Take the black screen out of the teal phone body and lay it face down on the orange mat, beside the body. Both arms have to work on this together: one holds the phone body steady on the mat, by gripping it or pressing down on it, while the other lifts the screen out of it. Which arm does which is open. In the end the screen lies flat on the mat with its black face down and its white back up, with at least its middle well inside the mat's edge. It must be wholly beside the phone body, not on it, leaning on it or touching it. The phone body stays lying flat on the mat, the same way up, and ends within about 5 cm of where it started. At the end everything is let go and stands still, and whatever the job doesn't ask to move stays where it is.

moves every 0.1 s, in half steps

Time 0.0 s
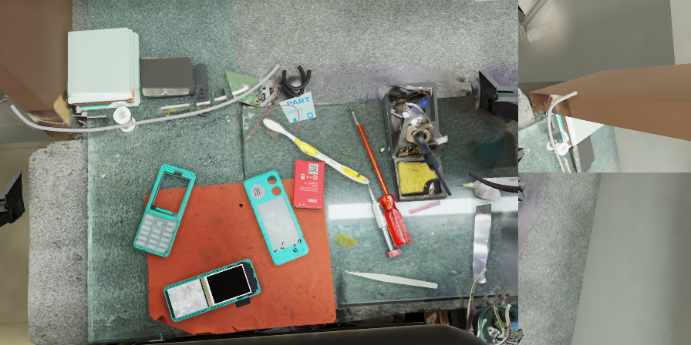C577 R582693335475558578595500531107e575659211 L419691301516556581598501480107e439652176

R484498488500492498500 L511498492500506500500
R468498475497484496500 L520498485498510500500
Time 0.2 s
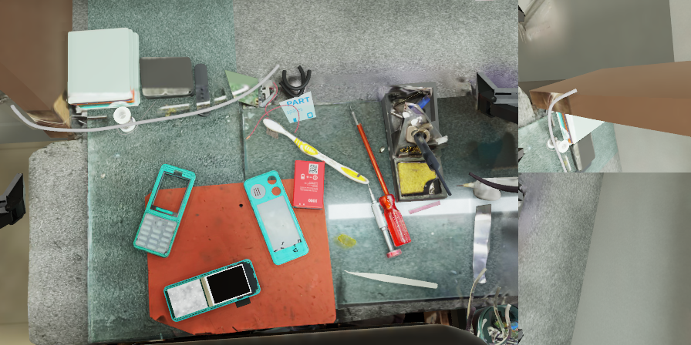C577 R580693334473558577594499534107e576658210 L420691300518556581598501478107e438652175

R445498458495472493500e557484465 L534498474498518502500e452472467
R429500446494464489500e573478460 L545500467498524502500e439462459
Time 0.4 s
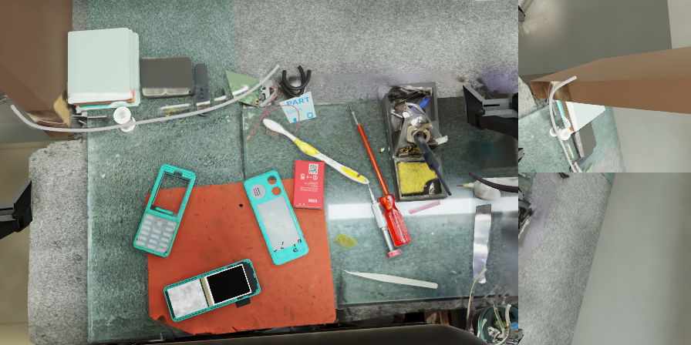C577 R574692330467560573590497543107e581657206 L424690298523556580596501472107e434649173

R419504434494460487460 L550508456497528505460
R408508429494460489460 L555510453496526503460
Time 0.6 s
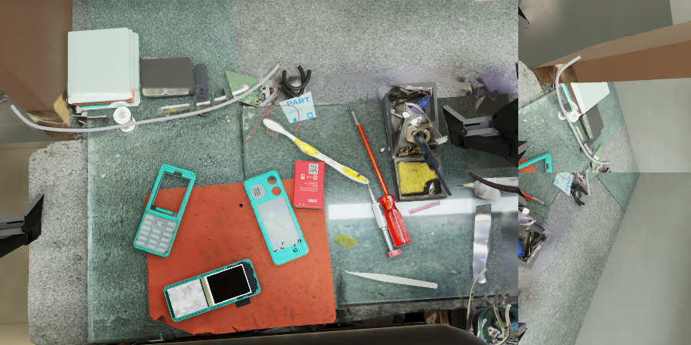C577 R566692323460563567583495555090e587655203 L429690294530556577593502463089e429646169

R408508429494462489464 L557512453496524501460
R408510427494462489484 L558512455496524501460e460464474
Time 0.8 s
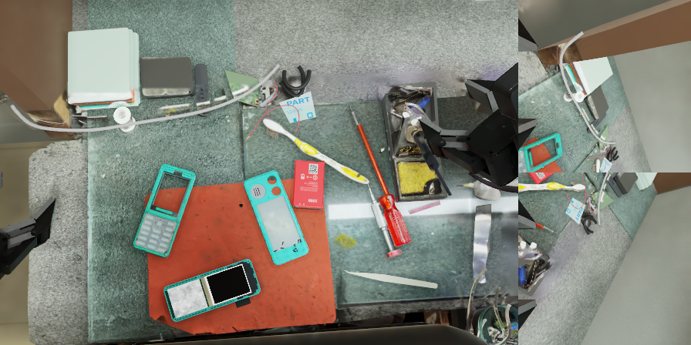C577 R559693318455565562577493563068e589654201 L433691291534557575590502457066e428644167

R408512427495462491500e545478487 L556516455496526503460e454464479
R408516427495460491500e544480497 L555520453495528505460
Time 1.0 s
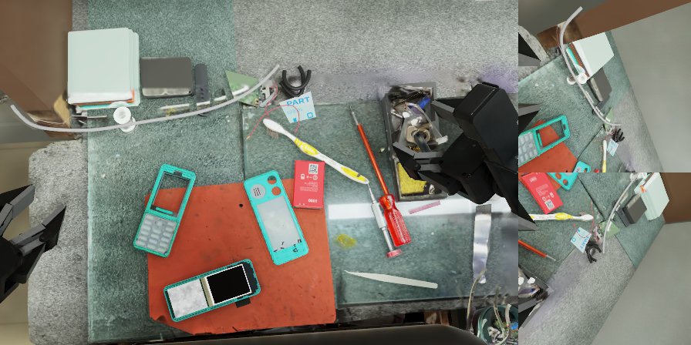C577 R548694310449568552565491575065e594651199 L440693286542558570585503447031e423640164

R410518429494460489500 L556524455496526503462
R408518429494462489500 L554522457496526501475
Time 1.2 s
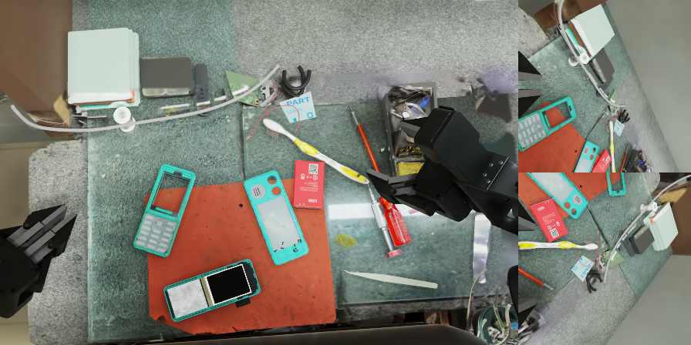C577 R539696302445571544554490583065e597650200 L446694282548559565579503439004e421638163

R408520431495462491500 L552528456496524501491
R408520431495460491500 L552528457496524503500
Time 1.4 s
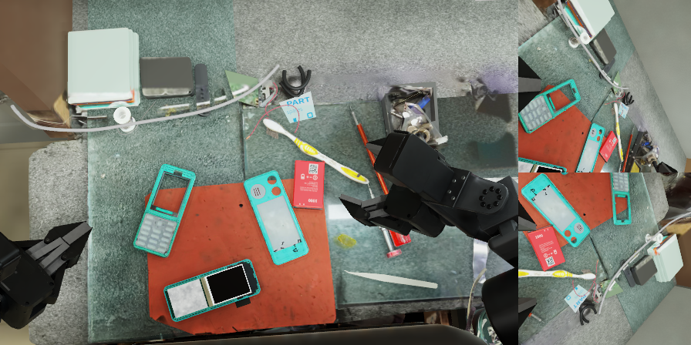C577 R532698297443573537545491589065e599649201 L449696279551560562575503434000e419637163

R413524433495460491500 L554532457496526501500
R411524433495460491500 L552532459496526501500
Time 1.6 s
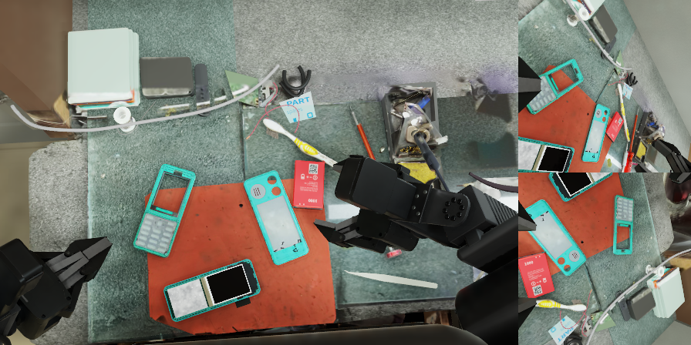C577 R521701289441577525529491595065e600650206 L456700273558561555568502426000e417636163

R413528433494462489500 L548534460496524503500
R413528435495462491500 L551532462498526500500
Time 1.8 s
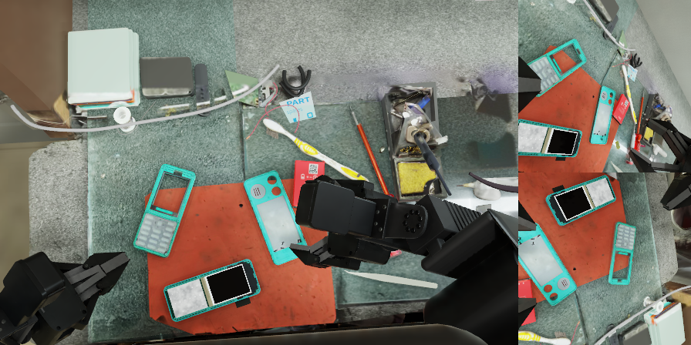C577 R513704282442580516516492598065e599651210 L461703269562562549561502421000e415635164

R413530435495462491500 L551534462498526500500
R413532437496462490500 L547538462496524503500
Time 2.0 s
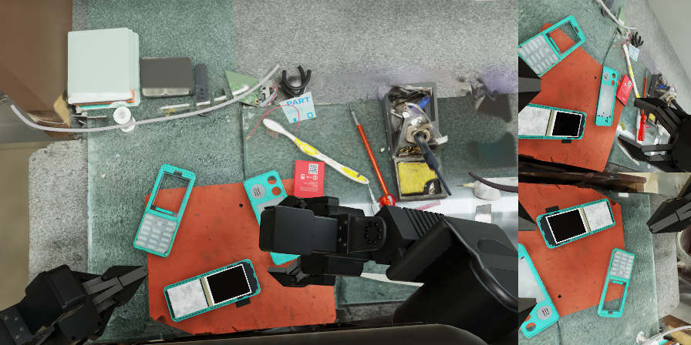C577 R507707277443582509506493600065e597652214 L465706267565562544555502417000e414635165

R418530440496460490500 L543534467496526503500
R427530447495460491500 L540530472498526500500
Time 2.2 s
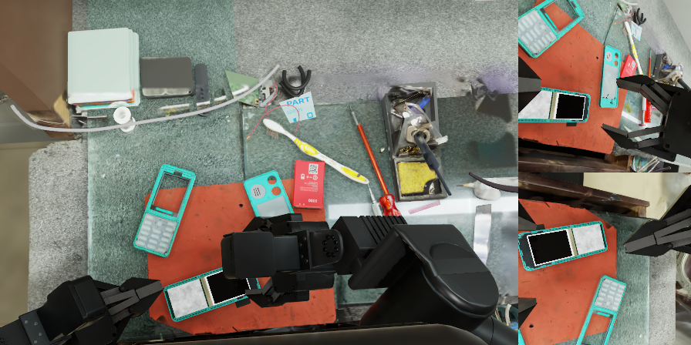C577 R497711269446584497488496599065e592654220 L471710262569563536545501411000e413636168

R439524461496466490500 L531526479500522500500
R451520469497468492500 L526522482498520502500
